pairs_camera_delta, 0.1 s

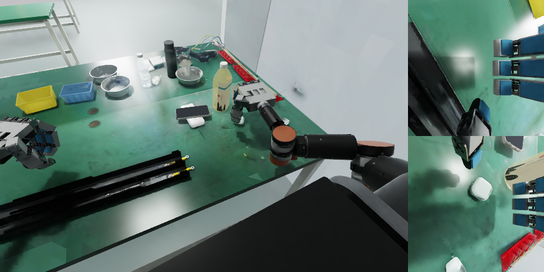R 151 -98 839, -1 62 78, -35 73 -58, 85, tips -101 -50 144, -127 -151 145, -99 -168 142, -73 -187 139. L -480 66 610, 4 67 74, -42 -66 62, 16, tips -100 71 132, -89 99 125, -62 112 121, -35 125 114. Base. Head -26 47. Camera 616, 0 -68 -73

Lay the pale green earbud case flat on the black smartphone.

R: position x=+15 y=-9 z=+10 rotation rx=+0.3 ry=+0.4 rz=+0.5 grip=+1 thumb thumb_x=+0 thumb_y=+0 thumb_z=+0 index index_x=+0 index_y=+0 index_z=+0 middle middle_x=+0 middle_y=+1 middle_z=+0 ring ring_x=+0 ring_y=+1 ring_z=+0 | L: position x=+0 y=+0 z=+0 grip=+1 thumb thumb_x=+0 thumb_y=+0 thumb_z=+0 index index_x=+0 index_y=-1 index_z=+0 middle middle_x=+0 middle_y=-1 middle_z=-1 ring ring_x=+0 ring_y=-1 ring_z=-1 | base forward=+0 left=+0 turn_left=+0.0 | head pan=+0.1 tilt=+0.0
